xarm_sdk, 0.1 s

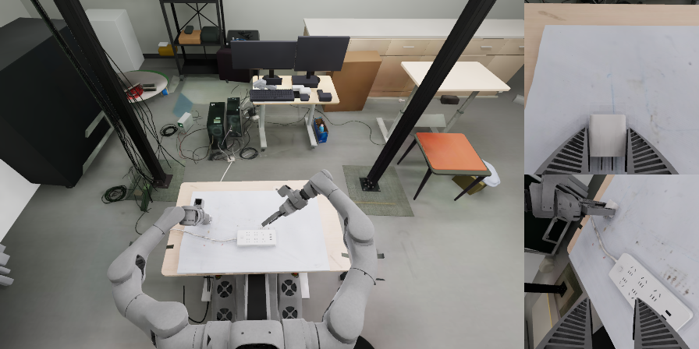R 512 -54 176, -22 68 -70, 55 -51 -67, 57. L 615 293 24, 42 -3 -91, -5 -100 0, 47. Camera -43 -5 1260, 62 -2 -78, -2 -100 1
right.set_servo_cartesian([512.1, -54.2, 175.8, -136.3, -15.3, 33.1])
right.set_gripper_position(403)
left.set_servo_cartesian([615.3, 292.6, 24.0, 179.7, -24.8, -2.8])
left.set_gripper_position(336)

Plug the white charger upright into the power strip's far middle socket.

right.set_servo_cartesian([512.1, -54.2, 175.9, -136.3, -15.3, 33.1])
right.set_gripper_position(398)
left.set_servo_cartesian([613.8, 292.2, 49.4, 179.9, -26.3, -4.9])
left.set_gripper_position(23)
